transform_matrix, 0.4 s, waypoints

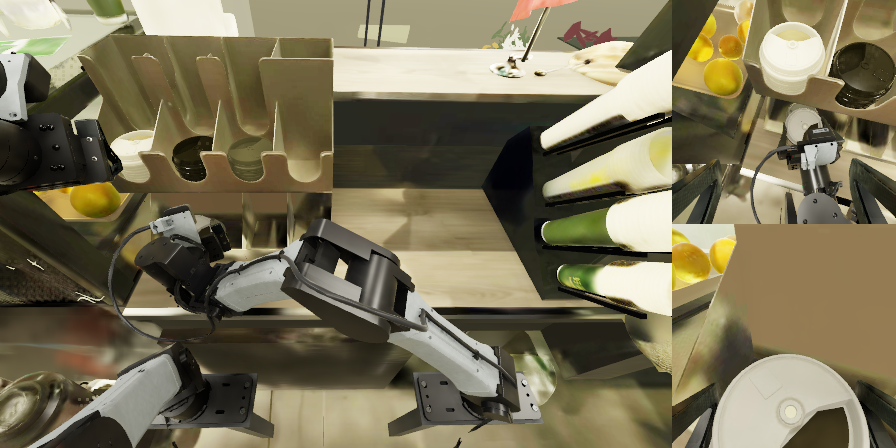R 301 312 99, 90 38 -20, 40 -92 3, 88. L 197 331 347, 67 19 -72, 27 -96 0, 86. Camera -79 13 568, 65 -2 -76, -1 -100 2
right matrix: 0.170 0.397 0.902 0.301 0.104 -0.917 0.384 0.312 0.980 0.029 -0.197 0.099; gripper: 0.088
left matrix: 0.693 0.270 0.669 0.197 0.191 -0.963 0.190 0.331 0.695 -0.004 -0.719 0.347; gripper: 0.086

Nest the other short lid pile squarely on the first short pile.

right matrix: 0.146 0.273 0.951 0.337 0.084 -0.961 0.263 0.314 0.986 0.041 -0.164 0.091; gripper: 0.082
left matrix: 0.697 0.264 0.667 0.197 0.189 -0.965 0.184 0.331 0.692 -0.002 -0.722 0.346; gripper: 0.087
